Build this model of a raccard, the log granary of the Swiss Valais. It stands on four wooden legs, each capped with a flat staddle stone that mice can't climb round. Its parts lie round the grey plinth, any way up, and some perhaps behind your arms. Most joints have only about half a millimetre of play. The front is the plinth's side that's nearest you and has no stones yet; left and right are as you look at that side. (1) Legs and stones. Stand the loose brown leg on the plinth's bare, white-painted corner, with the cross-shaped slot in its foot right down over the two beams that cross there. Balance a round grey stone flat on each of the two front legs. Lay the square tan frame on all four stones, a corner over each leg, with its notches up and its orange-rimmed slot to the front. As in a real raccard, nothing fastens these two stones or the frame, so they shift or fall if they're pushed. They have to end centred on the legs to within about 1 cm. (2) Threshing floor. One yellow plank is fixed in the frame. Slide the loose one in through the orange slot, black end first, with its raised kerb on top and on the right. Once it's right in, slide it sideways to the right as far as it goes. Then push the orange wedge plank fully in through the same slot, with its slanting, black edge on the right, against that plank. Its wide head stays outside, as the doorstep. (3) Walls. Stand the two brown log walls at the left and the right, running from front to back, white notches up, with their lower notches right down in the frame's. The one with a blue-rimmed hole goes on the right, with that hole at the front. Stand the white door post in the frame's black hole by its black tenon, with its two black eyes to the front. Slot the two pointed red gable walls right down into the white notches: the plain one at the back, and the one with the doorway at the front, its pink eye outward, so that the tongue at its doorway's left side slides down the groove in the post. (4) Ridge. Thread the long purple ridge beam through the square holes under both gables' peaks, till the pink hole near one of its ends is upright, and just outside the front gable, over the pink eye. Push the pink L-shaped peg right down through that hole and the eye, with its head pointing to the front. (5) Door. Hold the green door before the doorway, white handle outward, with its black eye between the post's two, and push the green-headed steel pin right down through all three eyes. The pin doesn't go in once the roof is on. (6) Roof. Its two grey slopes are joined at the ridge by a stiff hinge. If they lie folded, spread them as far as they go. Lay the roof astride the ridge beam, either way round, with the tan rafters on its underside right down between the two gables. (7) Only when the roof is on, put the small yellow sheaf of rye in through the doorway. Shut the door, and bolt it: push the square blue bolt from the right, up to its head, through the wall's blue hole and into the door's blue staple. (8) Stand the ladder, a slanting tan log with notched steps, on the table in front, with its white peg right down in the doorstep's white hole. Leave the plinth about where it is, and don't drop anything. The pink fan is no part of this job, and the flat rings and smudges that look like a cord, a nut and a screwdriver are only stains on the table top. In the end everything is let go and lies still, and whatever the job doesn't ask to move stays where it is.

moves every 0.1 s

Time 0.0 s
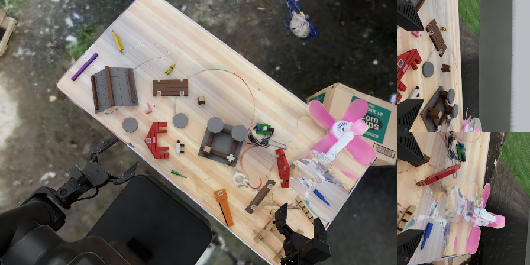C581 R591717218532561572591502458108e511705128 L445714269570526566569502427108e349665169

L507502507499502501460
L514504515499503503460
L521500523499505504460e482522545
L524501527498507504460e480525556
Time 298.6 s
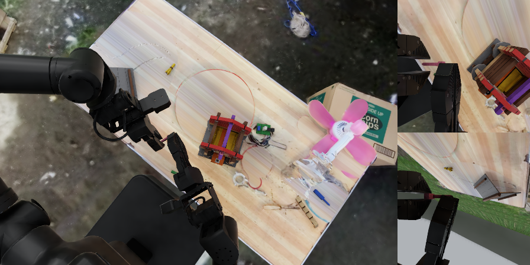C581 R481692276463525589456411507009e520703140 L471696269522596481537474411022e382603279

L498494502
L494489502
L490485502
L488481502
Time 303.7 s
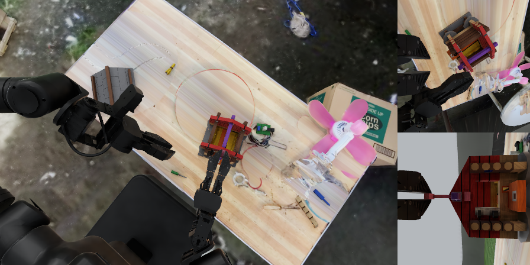C581 R522685262533499594406499533010e534692119 L483673260562575479541446427022e358622274

R499505500
R500506500
R499506500
R499506499
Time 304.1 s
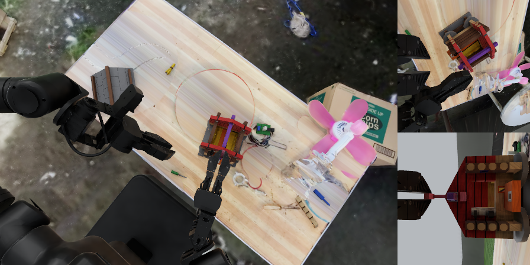C581 R522687262533499594406499533010e534692119 L483673260562575479541446427022e358622274

R499506499
R499506499
R499507499
R499506499
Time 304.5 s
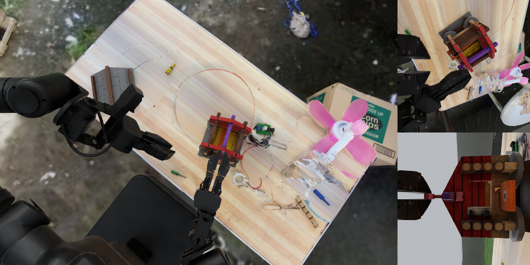C581 R522688262533499594406499533010e533692119 L483673260562575479541446427022e358622274

R499506499
R499504500
R499504500
R499504500
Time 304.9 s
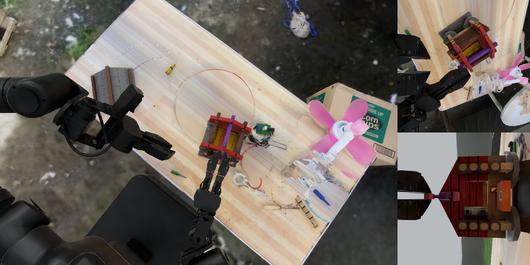C581 R522690262533499594406499533010e533692118 L483673260562575479541446427022e358622274

R499504499
R499505499
R499506500
R500507500
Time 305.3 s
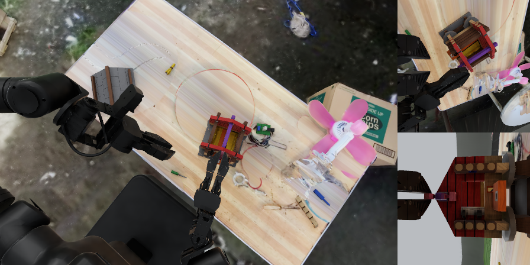C581 R522692262533499594406499533010e533693118 L483673260562575479541446427022e358622274

R499505500
R499506500
R499507500
R500507499
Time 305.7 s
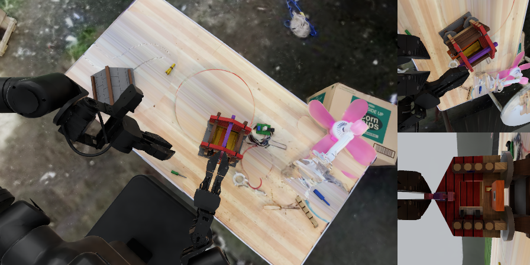C581 R522692262533499594406499533010e532693118 L483673260562575479541446427022e358622274

R500507499
R499504500
R499504500
R499503500
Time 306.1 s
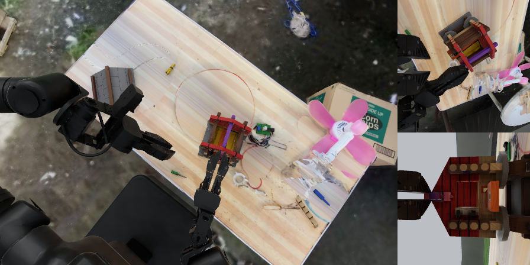C581 R522694262533499594406499533010e532693118 L483673260562575479541446427022e358622274

hold
hold
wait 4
R500501499499500500527 L503495502505506497506
R500501499499500500527 L506490504509512495506
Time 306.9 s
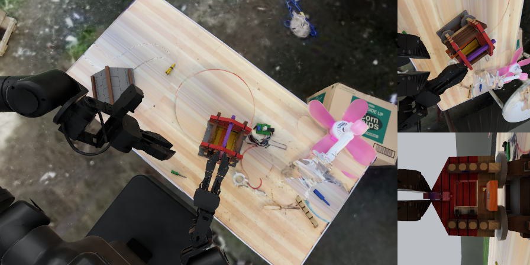C581 R522695262533500594406499533013e532693118 L483672260563575478537447424023e358621274

R500500500500500500522 L507488505511514495505
R501498500501500500508 L507490505511514495500
R500495498 L507491504511515495500
R500492497 L506491504511515495500
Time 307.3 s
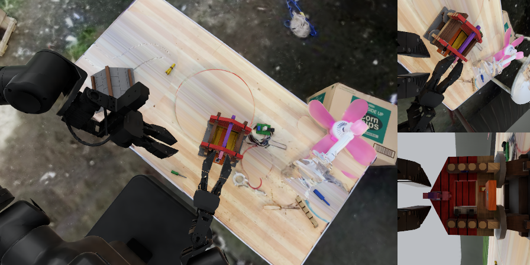C581 R521695261533500595405499533035e532693117 L486668262564573477512460409028e363615275

R499487494 L506491503511515495500
R499483491 L506491502511515495500
R498479489 L505492502511515495500
R497476487 L505492502511514495500
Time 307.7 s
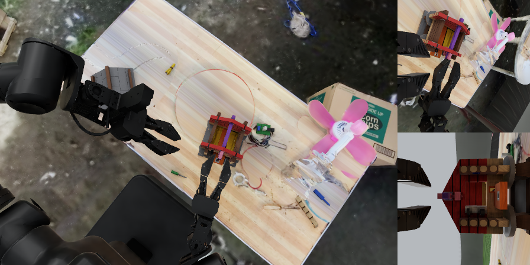C581 R520689257533500595406499533035e534691115 L488664264564572475489476404028e365612276

R500469489502501503500 L505492501510514495500
R503463491503502508500 L505492500510514495500
R504472495503502506500 L504496500506509497500
R508473500504502508540 L503496499506509497500
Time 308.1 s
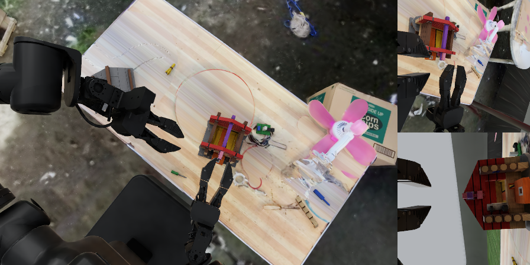C581 R521678255534501594407489534039e535689114 L490662265564572473472489405028e367611276

R513470503505504513540 L504495500508512496500
R513469503505503509540 L503496498506510497500
R515470503507502509524e506499507 L503497499507510497500
R521468502509503513512e506499507 L504495501509513495500
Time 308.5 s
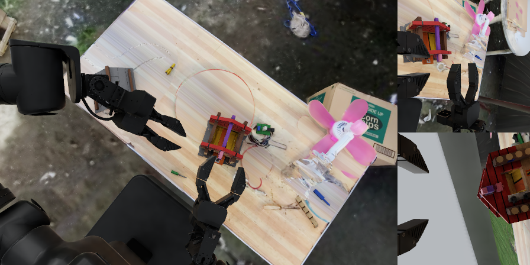C581 R526668256537501593412470536083e535691117 L491660266564571471456502410028e368611277

R516476502507502508505 L503496499506509497500
R520479502507502508500 L503496500506508497500
R526477503509501512500 L504494501509513496500
R522482501508502508500 L503496500506509497500
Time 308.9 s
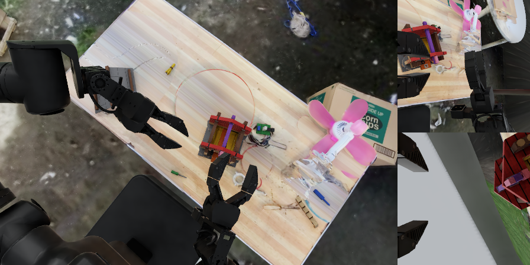C581 R533660257539497592418454533086e535691118 L492658266563571469444514418028e369611277

R524486501508501508500 L503497500506508497500
R530485503510499511500 L503495501509512496500
R527488501507501508500 L503496500506509497500
R527491501507501508500 L503497500506509497500
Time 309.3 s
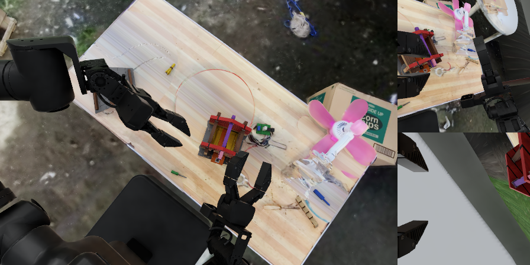C581 R543656258539492592425440526086e535691117 L493656267563571468435525428028e370611278

R531488503510499511500 L503496501509513496500
R528492502507500508500 L503496501506509497500
R529493502508500508500 L503496501506509497500
R534492503511498510500 L503496501509512496500
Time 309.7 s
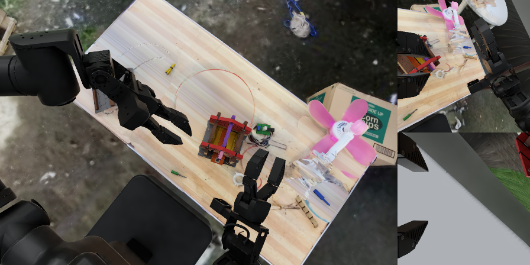C581 R554653260537486592434427515086e534691118 L494654268562571467426537443028e372610279

R529495501508499508500e504498501 L503497501506509497500
R529495501507499508500e505497502 L503496501506509497500
R533493503510497510500 L504495501509512496500
R529494501507499507500 L503496500507509497500
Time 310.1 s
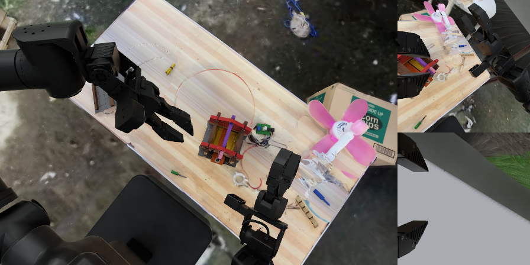C581 R565652261536480591445417504086e535691119 L496652269561572465422546458028e375610280

R529497501507498508500 L503496501507510497500
R532498503510496511500 L504495502509513496500
R528499502507498507500 L504496502506509498500
R523500502506498507500 L503497501506508498500
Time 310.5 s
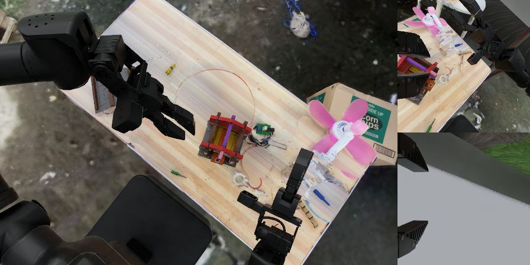C581 R575653262534475591456411492086e536692121 L497650270559573464419553475028e378609281

R523502502506496509500 L503496501507509497500e509502504
R523503501505497508500 L503496501506509497500e509503504
R516499500504499504500 L502498500504506498500
R511500500503499504500 L502498500503505499500
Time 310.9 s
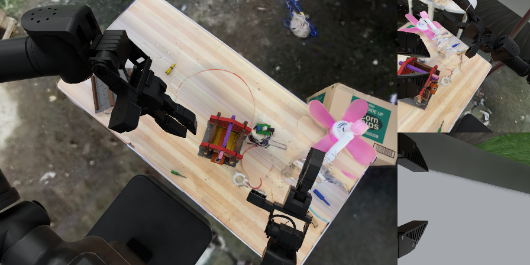C581 R582655263533473590465407486086e537692123 L498649270558573464419557486028e381610282

R510501501503498505500 L502498500504505499500
R511500501503498504500 L502498500504505499500
R510500500503498503500 L501499499503505499500
R509499500502499503500 L501499500503504499500
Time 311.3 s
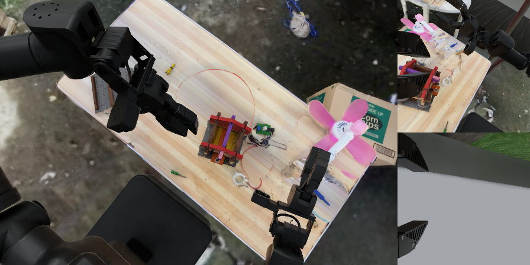C581 R586657264532472591473406481086e537692124 L498648271557574464420560495028e383609282

R508500500502499503500 L501499500503503499500
R507499500502499503500 L502499500503504499500
R507499500502499503500 L501499500502504499500
R504496500
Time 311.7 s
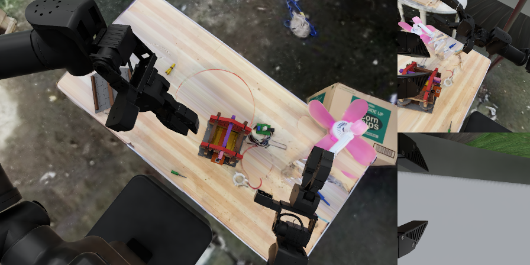C581 R588659264531472591477405478086e537692125 L499647271557574463421561500028e385609283

R503496500
R501495500
R501496500
R501496500
R501496500
R501496500
R501496499
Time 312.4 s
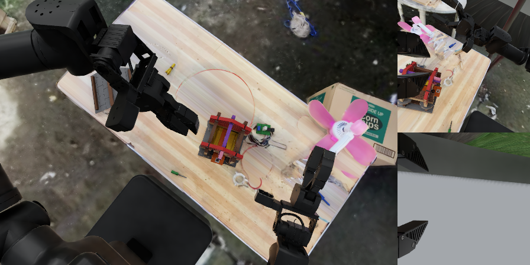C581 R588658264531472591477405478086e538692125 L499647271557574463421561501028e385609283

R500497499
R500498500
R500498500
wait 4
R508507501502497507500 L503497501505506498500
R517516502504494514500 L505493503509512496500
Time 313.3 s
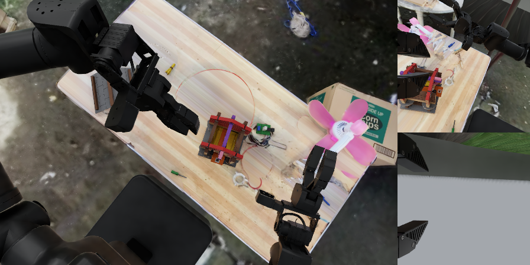C581 R590660264530472591485404475086e538692126 L499647271555575463422562510028e387608283

R519522503503494516500 L507490504510514494500
R515523503502494516500 L507490506511514494500
R509523504500494517500 L508489506510514495500
R505525504498495518500 L509487506510514494500
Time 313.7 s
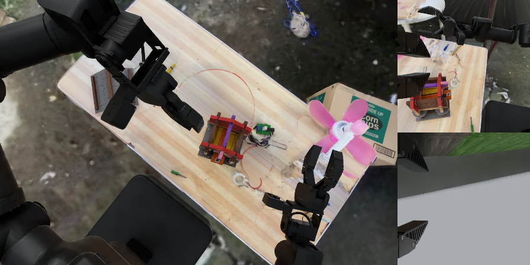C581 R595669266528478593512404474086e539692129 L502642272553576463432564536028e396607284

R499524504497495517500 L506493505506507496500
R497525504496496517500 L502497502
R494525504494497518500
R490525504494498518500
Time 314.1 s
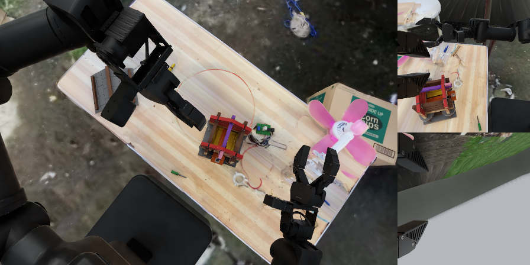C581 R593679268527492596538409482086e536693129 L503641273553577464435564541028e399607284

R487523504494498517500
R486525505493499517500
R485522505493500517500
R482522505492500517500
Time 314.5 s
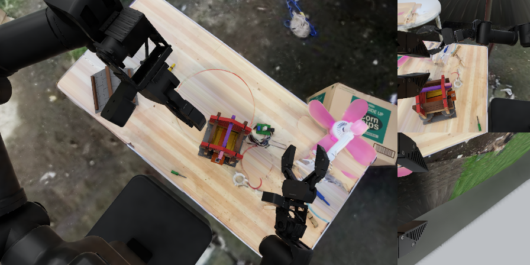C581 R588689270526510596560420492086e532696130 L503641273554576464435564541028e398607284

R481523504492501517500
R480523505493502517500
R480524506493502517500
R480524506493502517500
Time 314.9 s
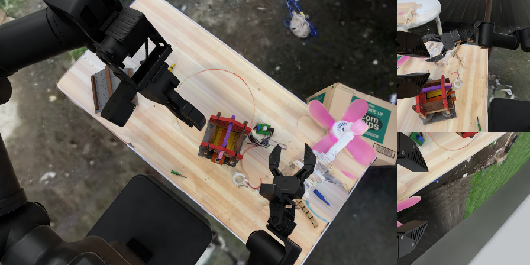C581 R581700271524527593578437498086e527700134 L503641273554576464435565541028e398607284

R481522506494503517500
R481522507495503517500
R483524507495504517500
R484526506495504517500
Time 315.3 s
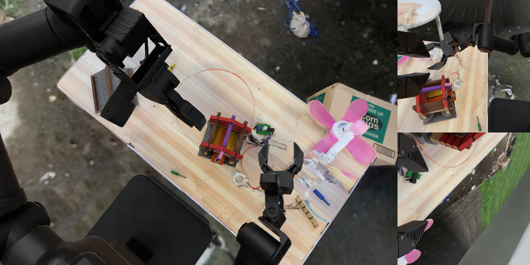C581 R574711273521541589591459498086e522702140 L503641273554576464435565541028e398607284

R485527507496504518500e495502514
R489530506497505518500e496501513
R494533505498506517500
R495534504500506517500
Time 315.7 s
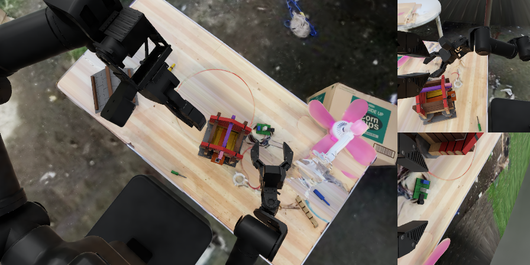C581 R569723276515549586598483492086e519703146 L503641273554576464435565541028e398607284

R499522502500503511500
R502520502501502508500e505498500
R503520504502503509500e508498499
R503523502500503508500
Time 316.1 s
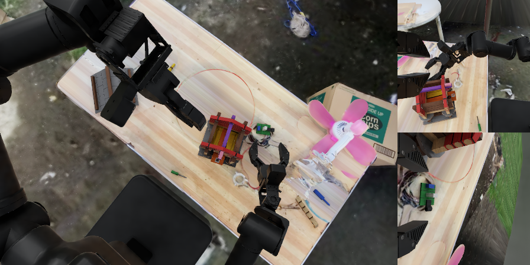C581 R569732277512549586599498488086e518703147 L503641273554576464435565541028e398607284

R502517503501502507500
R502511503501501505500
R502508504e511496499
R502504506e514495499
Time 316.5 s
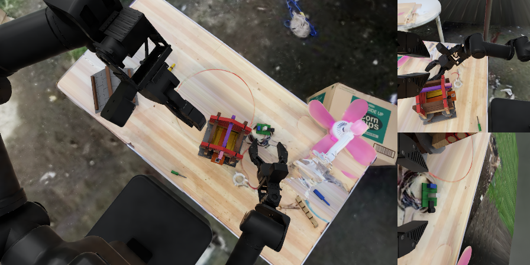C581 R570736279510549587599504486086e519703149 L503641273554576464435565541028e398607284

R502506505
R500505506
R500505506500501501500
R500505507e509496502
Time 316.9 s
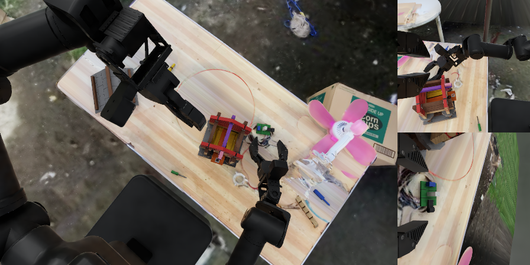C581 R570737281510549587599504486086e521702150 L503641273554576464435565541028e398607284

R500505505e512495499
R501503501
hold
hold
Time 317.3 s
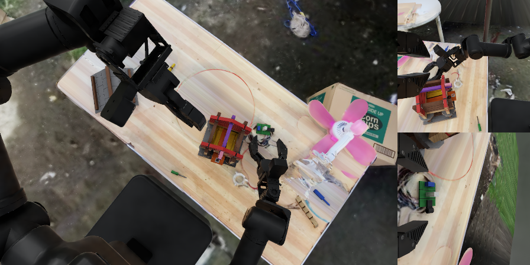C581 R571738282511549587599504486086e524701150 L503641273554576464435565541028e398607284

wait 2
R502506508498500500500
R504510516497499500500
R503506514
R502504512
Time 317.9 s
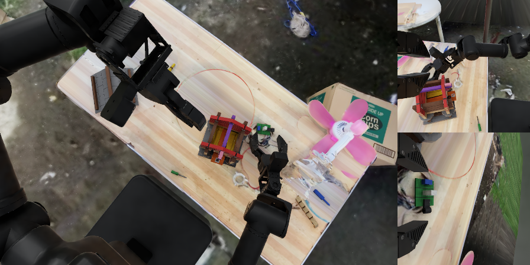C581 R572741287510551585599504486086e526699155 L503641273554576464435565541028e398607284

R501507512e509494509
R500508512499500500500e510493509
R502506509
R501503508
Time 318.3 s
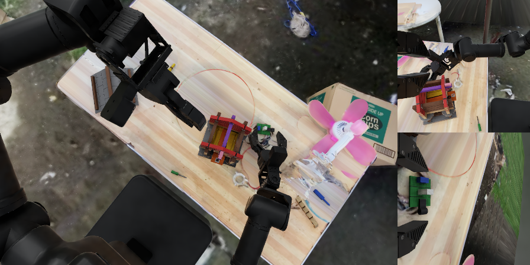C581 R572743291510552585599504486086e528697158 L503641273554576464435565541028e398607284

R500503506
R500504506
R500504507e507495505
R500504507e509494505
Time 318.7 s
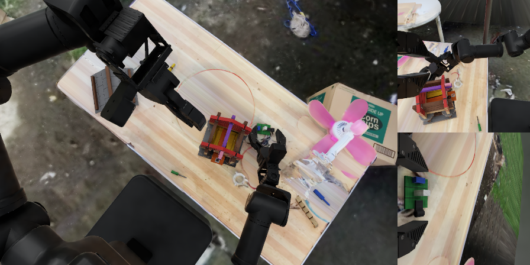C581 R572745293510552585599504486086e529696161 L503641273554576464435565541028e398607284

R502503504
R500502502
hold
R499500500500500500460
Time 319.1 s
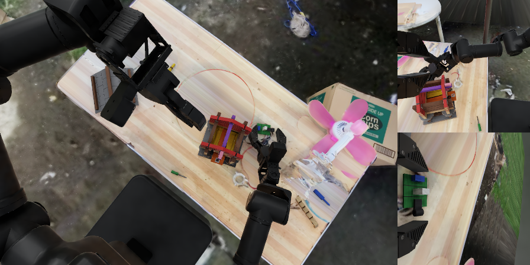C581 R573745294510552585599504486082e530695161 L503641273554576464435565541028e398607284

R499500500500500500460
R499500500500500500460
R499501500500500500460
R499501500500500500460
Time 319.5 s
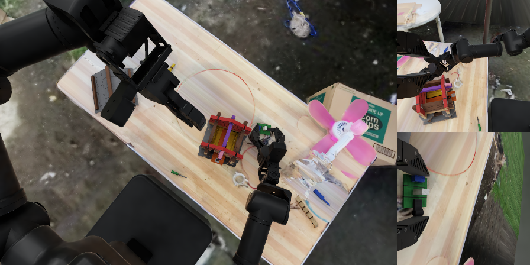C581 R573745294510552585599503486072e530695161 L503641273554576464435565541028e398607284

R499501500500500500460
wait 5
R499490499501500500490
R499480499503500500490
R499469498501497499490
